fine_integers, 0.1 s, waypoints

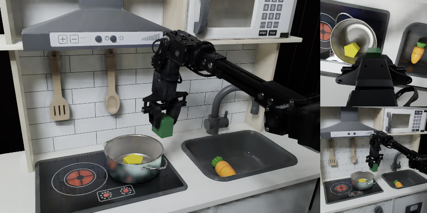R 359 56 119, 12 3 -99, 12 -99 -2, 26. Camera -99 289 356, 83 -41 -38, -42 -90 4
35884,5595,11864,-31073,-1807,-1957,2552

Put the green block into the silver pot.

36284,7094,10841,-31097,-2655,-1907,78
